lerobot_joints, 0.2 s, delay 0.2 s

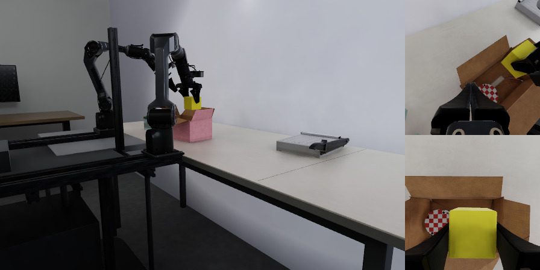R joints 49 101 -87 -13 64 42, 308 -39 193, 34 7 -94, 15 -99 -2, 61. L joints -27 74 -58 -3 38 5, 307 120 242, 54 -33 -77, -53 -85 -1, 0. Camera -471 -1174 271, 58 79 -18, 80 -60 -1
{"right_j1.pos": 48.9, "right_j2.pos": 101.0, "right_j3.pos": -86.8, "right_j4.pos": -13.2, "right_j5.pos": 63.8, "right_j6.pos": 42.5, "right_grip.pos": 61, "left_j1.pos": -27.3, "left_j2.pos": 73.8, "left_j3.pos": -57.8, "left_j4.pos": -3.0, "left_j5.pos": 38.5, "left_j6.pos": 5.5, "left_grip.pos": 0}

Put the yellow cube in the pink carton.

{"right_j1.pos": 51.4, "right_j2.pos": 103.6, "right_j3.pos": -88.5, "right_j4.pos": -14.4, "right_j5.pos": 64.4, "right_j6.pos": 44.7, "right_grip.pos": 55, "left_j1.pos": -27.3, "left_j2.pos": 73.8, "left_j3.pos": -57.8, "left_j4.pos": -3.0, "left_j5.pos": 38.5, "left_j6.pos": 5.5, "left_grip.pos": 0}
